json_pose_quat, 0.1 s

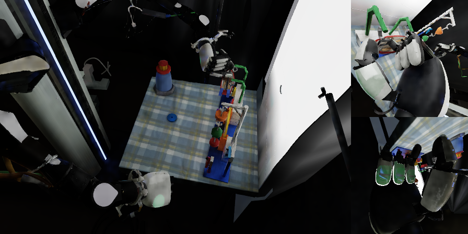R 350 -300 114, -34 82 -45, -91 -18 36, 29, tips 49 105 69, 59 58 79, 27 85 -4, 45 78 -12, 57 81 -32. L 570 186 173, 64 -5 -77, -7 -100 1, 24, tips 37 -99 73, 40 -51 78, 18 -76 6, 34 -76 -8, 48 -75 -21. Camera 505 -573 815, -13 59 -79, 98 21 0
{"right": {"position": [0.350, -0.300, 0.114], "rotation": [0.193, -0.596, 0.609, 0.487], "gripper": 0.029, "thumb": [0.049, 0.105, 0.069], "index": [0.059, 0.058, 0.079], "middle": [0.027, 0.085, -0.004], "ring": [0.045, 0.078, -0.012], "little": [0.057, 0.081, -0.032]}, "left": {"position": [0.570, 0.186, 0.173], "rotation": [0.015, 0.940, -0.032, 0.338], "gripper": 0.024, "thumb": [0.037, -0.099, 0.073], "index": [0.040, -0.051, 0.078], "middle": [0.018, -0.076, 0.006], "ring": [0.034, -0.076, -0.008], "little": [0.048, -0.075, -0.021]}}

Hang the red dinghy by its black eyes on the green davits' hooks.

{"right": {"rotation": [0.194, -0.597, 0.608, 0.486], "gripper": 0.035, "thumb": [0.049, 0.104, 0.069], "index": [0.059, 0.059, 0.079]}, "left": {"position": [0.579, 0.184, 0.170], "rotation": [0.013, 0.941, -0.036, 0.337], "gripper": 0.009}}
